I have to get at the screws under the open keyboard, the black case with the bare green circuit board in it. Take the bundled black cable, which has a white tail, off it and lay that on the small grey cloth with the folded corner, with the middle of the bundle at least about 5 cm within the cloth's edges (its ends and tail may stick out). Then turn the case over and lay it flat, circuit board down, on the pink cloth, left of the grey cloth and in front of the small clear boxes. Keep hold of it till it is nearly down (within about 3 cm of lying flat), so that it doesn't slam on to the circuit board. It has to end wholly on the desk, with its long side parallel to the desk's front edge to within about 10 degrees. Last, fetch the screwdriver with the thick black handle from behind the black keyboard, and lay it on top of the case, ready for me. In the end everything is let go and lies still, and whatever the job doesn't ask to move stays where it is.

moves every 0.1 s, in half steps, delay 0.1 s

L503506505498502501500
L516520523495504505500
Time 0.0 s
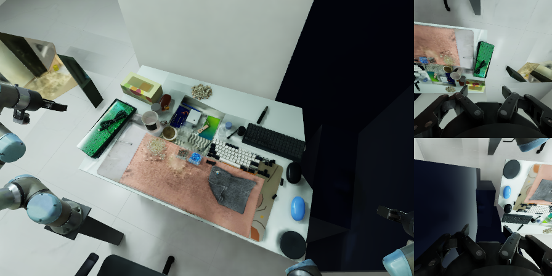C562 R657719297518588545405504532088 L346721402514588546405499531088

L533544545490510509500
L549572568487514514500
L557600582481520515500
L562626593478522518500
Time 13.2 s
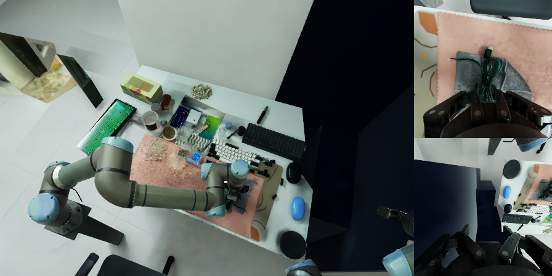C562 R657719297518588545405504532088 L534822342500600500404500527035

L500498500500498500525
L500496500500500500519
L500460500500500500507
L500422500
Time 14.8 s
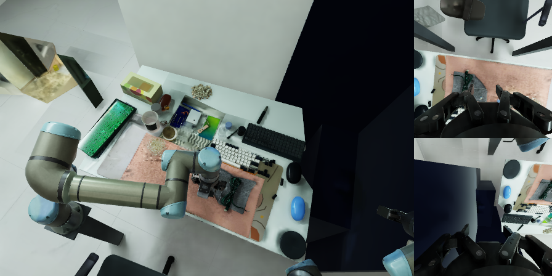C562 R657719297518588545405504532088 L499765328500600500404500527060

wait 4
L496500509
L488504534498494501500
L475508571494488502500
L459508610490480503500
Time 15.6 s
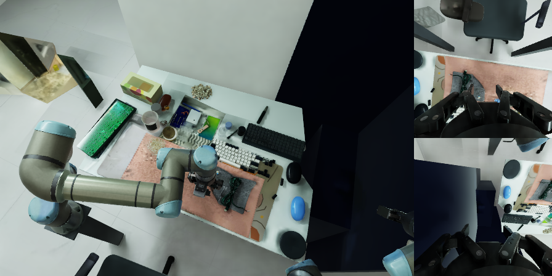C562 R657719297518588545405504532088 L498766334499600499403499523060

L442510640486474504500
L422512666485468504500
L400514684482462503500
L377514697480458501500
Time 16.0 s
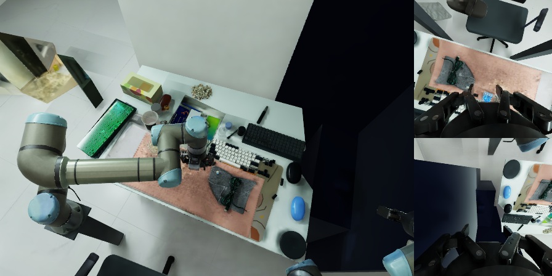C562 R657719297518588545405504532088 L487768358498600491400498508060

L355514700477454500500
L333514698477450498500
L313514691476448496500
L297510677475446492500
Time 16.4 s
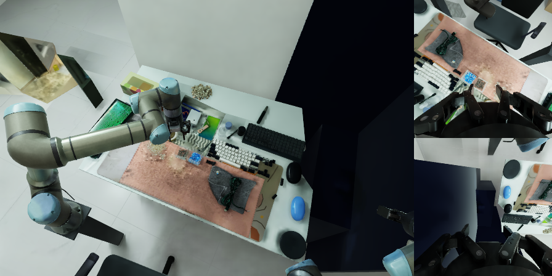C562 R657719297518588545405504532088 L456772398504597475403497474060

L284508661475444490500
L275506641476442488500
L270504622477444485500
L270500599481444482500
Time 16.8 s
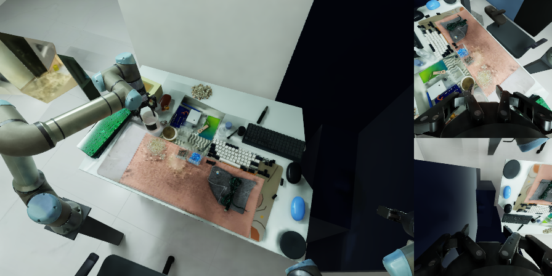C562 R657719297518588545405504532088 L416773425521591465418497443060

L276498576483446482500
L286496557485448481500
L300496541489452480500
L317494526491454482500
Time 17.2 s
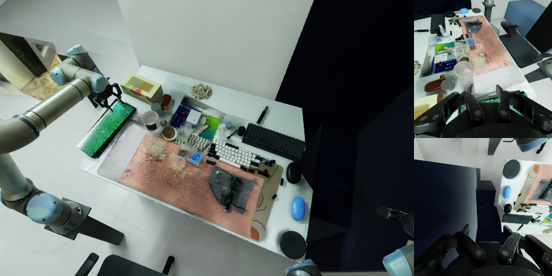C562 R657719297518588545405504532088 L377773438543584466441498419060

L338494514493458483500
L363492506494464487500
L390494498497472488500
L418494497498480492500
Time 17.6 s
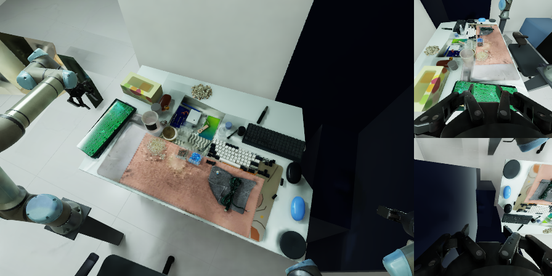C562 R657719297518588545405504532088 L350772439557578475462499408060

L449496497500488494500
L479496497499494498500
L495498497
hold
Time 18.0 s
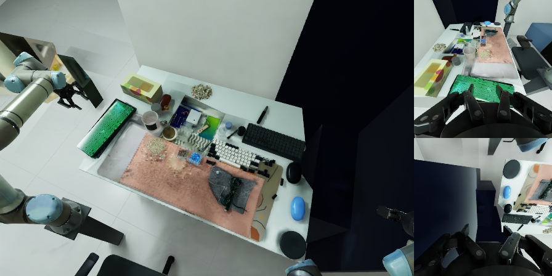C562 R657719297518588545405504532088 L344772439560577478467499406060

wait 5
L501504502498500499500
L497514505489496497500
L494528510474490497500
L490544515460484496500
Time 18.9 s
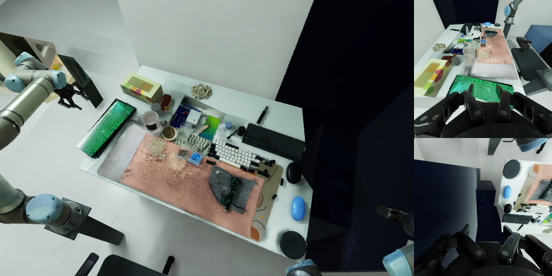C562 R657719297518588545405504532088 L344774440562574475469494405060

L488556518448480497500
L485568521437478496500
L483576521429474496500
L480582524424472495500
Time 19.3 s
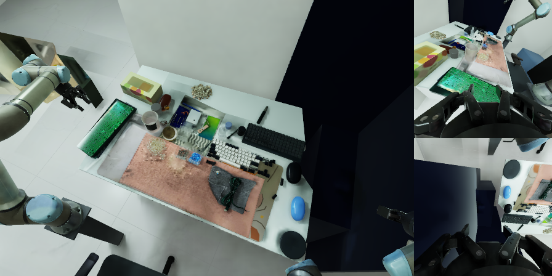C562 R657719297518588545405504532088 L342783442567563460479465409060

L479586522420470496500
L477588523417470497500
L477590521415470498500
L474588519417472499500
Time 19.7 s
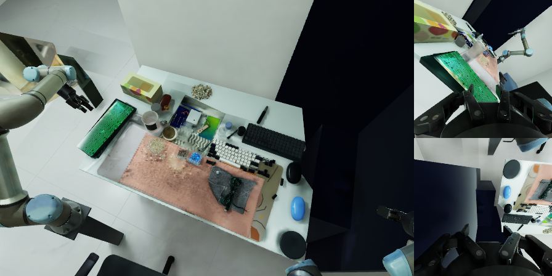C562 R657719297518588545405504532088 L338800447578534447494420440060

L476586517423474500500
L477582514430478500500
L478574512437480498500
L482562511448484499500
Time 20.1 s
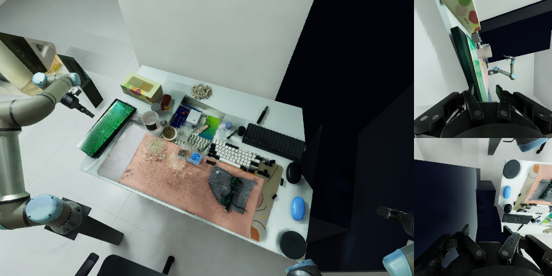C562 R657719297518588545405504532088 L334815449585510449500402481060

L486548508460488498500
L491532505475494500500
L494516502487496499500
L498506501
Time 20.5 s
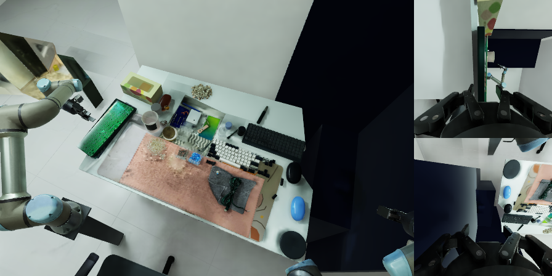C562 R657719297518588545405504532088 L332821450588500453500400500060

hold
L499504498
hold
hold
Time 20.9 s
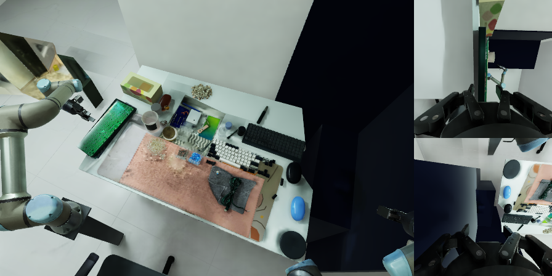C562 R657719297518588545405504532088 L332821450588500453500400500060

hold
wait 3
L511500495500500500510
L520500489500502500510
L529498484500502500510
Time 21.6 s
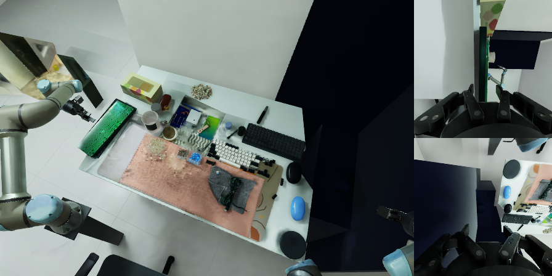C562 R657719297518588545405504532088 L333822449588499453500400501070

L529494486
L530496488
L526496489
L522496490
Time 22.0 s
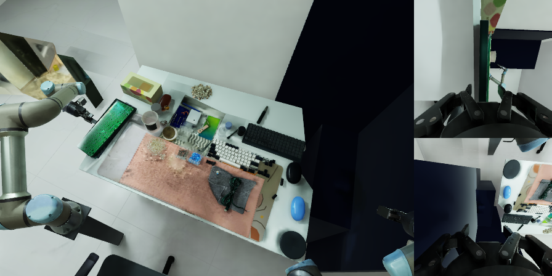C562 R657719297518588545405504532088 L338822447588499453500400501070

L520494490
L519494493
L517494493
L515496494
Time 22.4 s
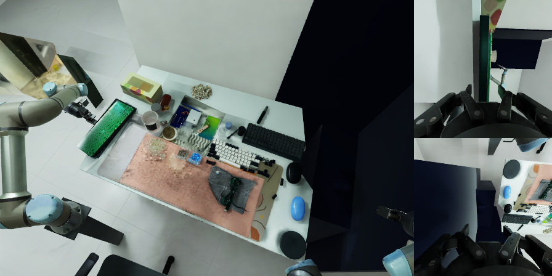C562 R657719297518588545405504532088 L341822445588499453500400501070

L515496494
L513496494
L513494494
L511494495
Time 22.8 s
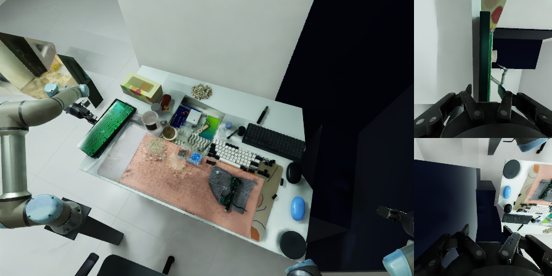C562 R657719297518588545405504532088 L344822444588499453500400501070

L512494497
L510496497
L508496498
L508496498
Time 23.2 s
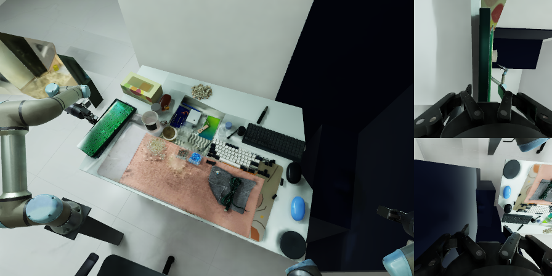C562 R657719297518588545405504532088 L345822443588499453500400501070

L508496498
L508496498
L506494498
L506494498
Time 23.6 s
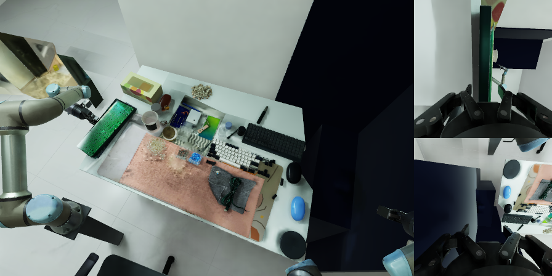C562 R657719297518588545405504532088 L346822443588499453500400501070

L506494498
L508496498
L508496498
L508496498
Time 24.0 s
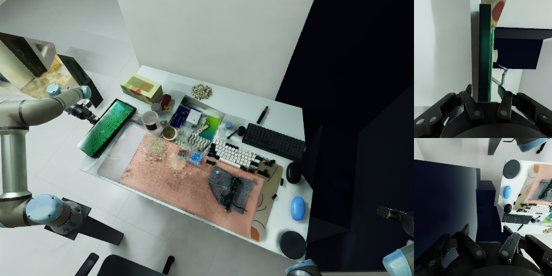C562 R657719297518588545405504532088 L347822442588499453500400501070

L506496498
L506494498
L506494498
L504494499
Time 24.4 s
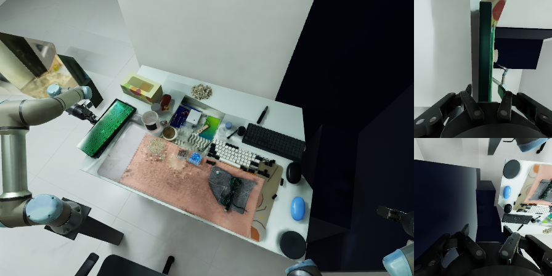C562 R657719297518588545405504532088 L348822442588499453500400501070

L502496499
hold
L501496502
hold
hold
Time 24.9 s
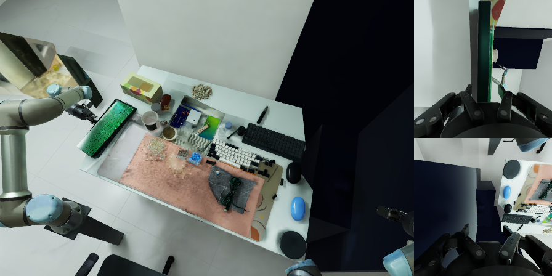C562 R657719297518588545405504532088 L348822442588500453500400500070

hold
hold
L500500500502500499460
L500500500502500499460
L500500500502500499460
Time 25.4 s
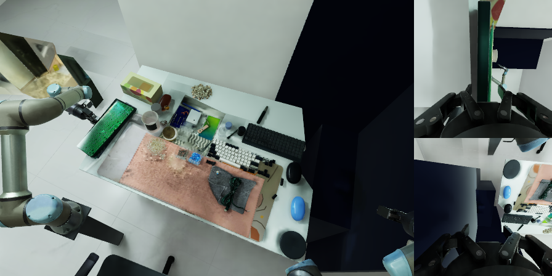C562 R657719297518588545405504532088 L348822442588500453500400500063

L499500498500500500460
L499500498500500500461
L500500500500500500467
L500500500500500500467
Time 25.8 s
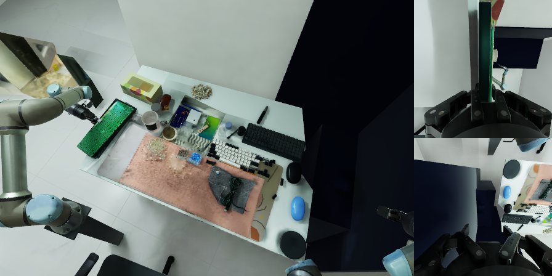C562 R657719297518588545405504532088 L348822442588500453500400500033

L500500500500500500467
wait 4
L507468496505500511490
L514434492510500522490
L513410478517500533490
L506416467521500538490
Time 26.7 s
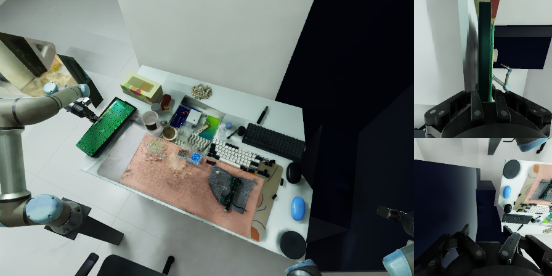C562 R657719297518588545405504532088 L349815441588509453508400496033

L499420457523500541490
L499420457522500542490
L497420457521500540490
L499420457521500540490
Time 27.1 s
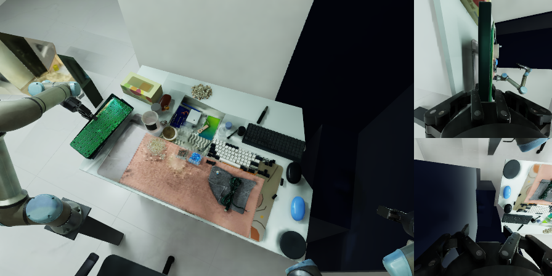C562 R657719297518588545405504532088 L349798432580541456536409481033

L499420457523500541490
L499420457523500541490
L497420457523500541490
L497420457521500540490
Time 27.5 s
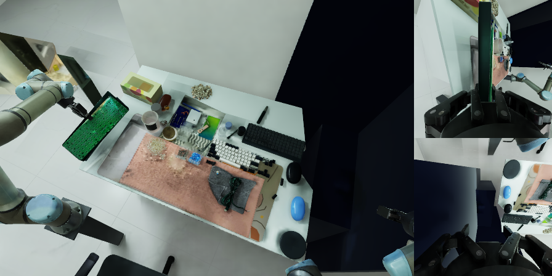C562 R657719297518588545405504532088 L349784424566566464558425469033

L497420459522498542490
L497420459522498542490
L497420459523500541490
L497420457523500539490
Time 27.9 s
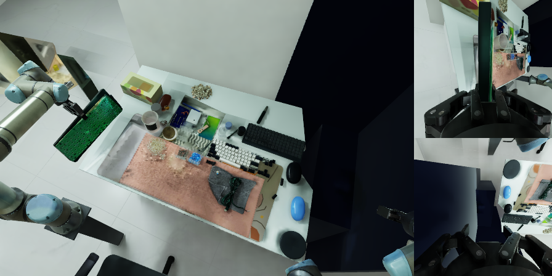C562 R657719297518588545405504532088 L348771418549583473573444461033

L497420457523500539490
L497418457523500541490
L497418457522500542490
L497418457522500542490
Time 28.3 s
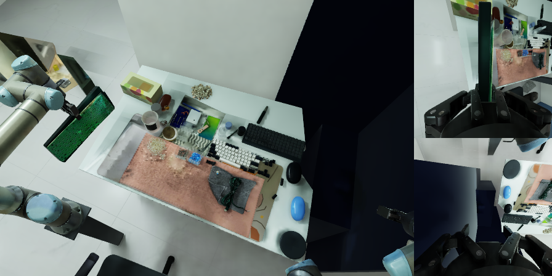C562 R657719297518588545405504532088 L347755409522597488585475454033

L498446476515500525490
L500476492507500511490
hold
hold
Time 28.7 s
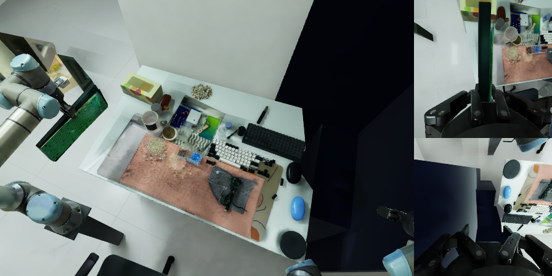C562 R657719297518588545405504532088 L347748405511599494587488453033

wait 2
L506500500500502500490
L523504500502510501490
L549510497503518503490
L577516494506528507490
L600520488506536509490
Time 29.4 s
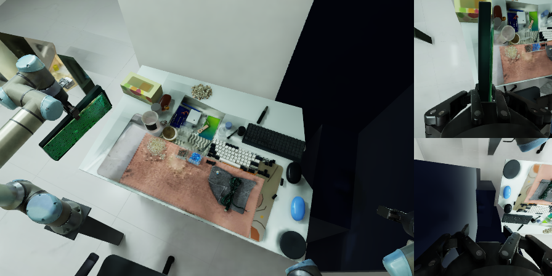C562 R657719297518588545405504532088 L354749405509599495583490445033

L621526480509546510490
L637528470509552510490
L650530456511558510490
L658530439513560509490
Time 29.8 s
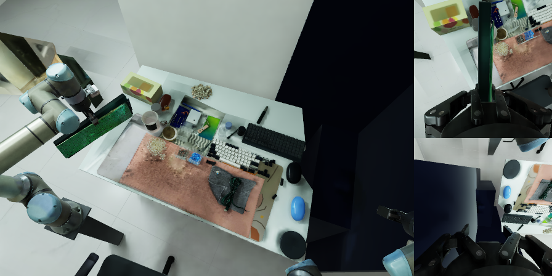C562 R657719297518588545405504532088 L378754400502600499562498422033

L662532424517564508490
L661530407517564508490
L657530392519566507490
L647528378518564506490
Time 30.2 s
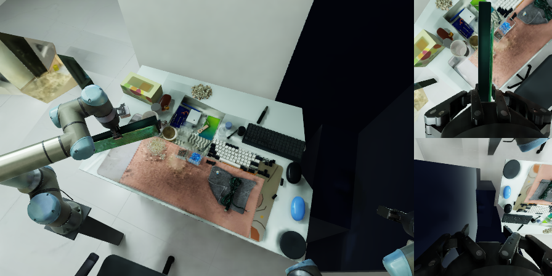C562 R657719297518588545405504532088 L408759384498600509526509404033

L635526369518562504490
L622522366517558502490
L605520366516554500490
L586518372514550498490
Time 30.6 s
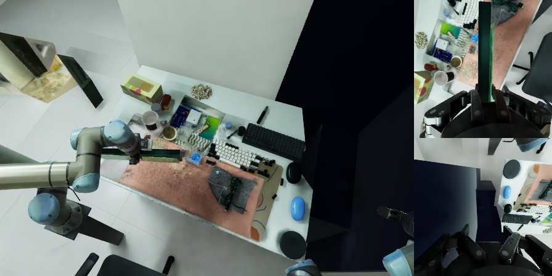C562 R657719297518588545405504532087 L431763360503598520489520403033

L566516383512544499490
L550512402510536499490
L536510426508526500490
L521506455504516499490
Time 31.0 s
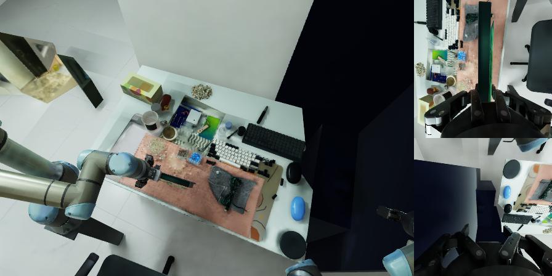C562 R657719297518588545405504532087 L441765341509596525467527409033

L507504480502506499490
L501502496
hold
hold
